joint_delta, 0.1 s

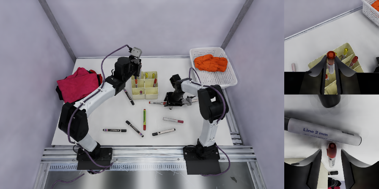R joints 18 111 69 -45 -8 113, 330 -133 17, 1 16 -99, -100 7 0, 36. L joints -32 93 75 4 -3 1, 441 42 279, 85 -47 -25, -49 -87 -1, 14. Camera -160 16 970, 51 1 -86, 0 -100 -2

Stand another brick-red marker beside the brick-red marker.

R500500500500500500501 L500502477521500504486
